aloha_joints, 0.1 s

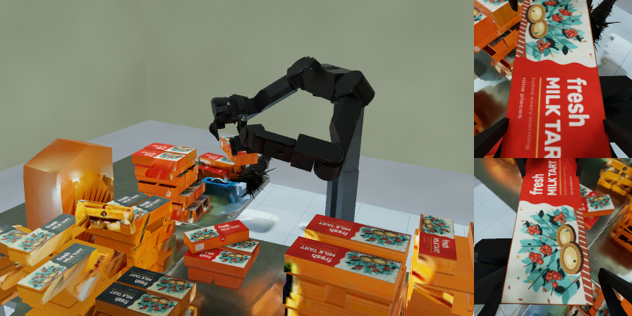R joints -48 33 45 -91 -75 47 70, 423 -76 403, 1 72 -70, 100 -4 -2, 100. L joints 49 -36 -48 88 73 -54 -64, 424 81 384, -3 -71 -70, -100 4 -1, 81. Camera 1048 1675 984, -33 -88 -34, -94 35 0
[0.860, -0.621, -0.836, 1.532, 1.267, -0.938, -1.125, 0.81, -0.843, 0.583, 0.779, -1.593, -1.311, 0.812, 1.221, 1.00]

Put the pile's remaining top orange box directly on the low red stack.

[0.819, -0.728, -0.787, 1.526, 1.263, -0.953, -1.085, 0.60, -0.909, 0.665, 0.777, -1.618, -1.426, 0.809, 1.283, 1.00]
